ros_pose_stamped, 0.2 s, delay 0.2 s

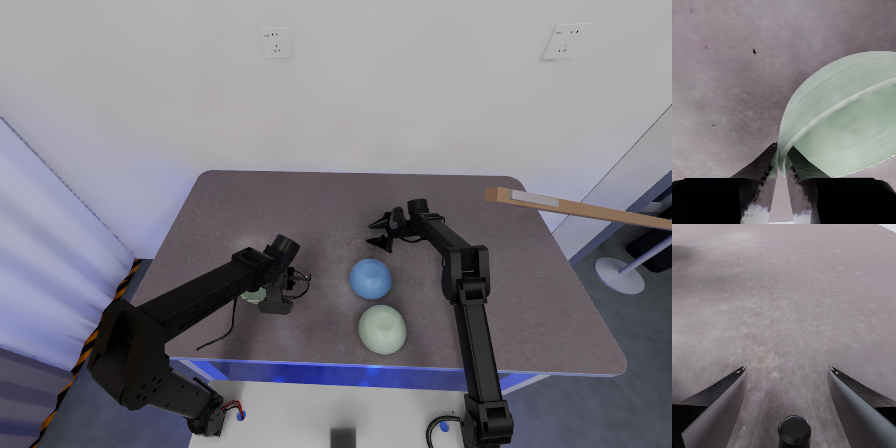R 557 -81 28, 14 89 -43, 99 -16 -2, 62. L 330 181 88, 41 4 -91, 0 100 4, 5. Camera -63 8 800, 65 3 -76, 5 -100 0
right_pose: {position: {x: 0.5569, y: -0.0808, z: 0.0281}, orientation: {x: -0.649, y: -0.543, z: -0.402, w: 0.350}}
right_gripper: {position: 0.0621}
left_pose: {position: {x: 0.3301, y: 0.1812, z: 0.0884}, orientation: {x: 0.002, y: 0.977, z: 0.020, w: 0.211}}
left_gripper: {position: 0.0054}

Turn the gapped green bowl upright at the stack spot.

right_pose: {position: {x: 0.5568, y: -0.0808, z: 0.0281}, orientation: {x: -0.649, y: -0.543, z: -0.402, w: 0.350}}
right_gripper: {position: 0.0607}
left_pose: {position: {x: 0.3175, y: 0.2044, z: 0.0847}, orientation: {x: 0.020, y: 0.965, z: 0.122, w: 0.230}}
left_gripper: {position: 0.0000}
